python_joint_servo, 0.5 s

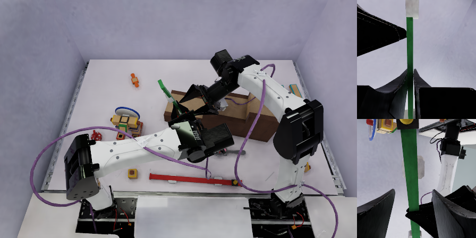R joints 27 114 103 -69 -53 94, 293 18 224, -26 76 -60, -90 -41 -13, 56. L joints -72 97 84 -63 -66 86, 269 49 271, 89 21 -40, -34 89 -29, 7. Camera -110 32 836, 51 2 -86, 1 -100 -2
right.servo_j([0.477, 1.989, 1.801, -1.202, -0.920, 1.634])
right.gripper.move(0.056)
left.servo_j([-1.253, 1.698, 1.473, -1.107, -1.146, 1.506])
left.gripper.move(0.007)

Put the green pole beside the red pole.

right.servo_j([0.515, 1.955, 1.731, -1.074, -0.911, 1.702])
right.gripper.move(0.057)
left.gripper.move(0.000)
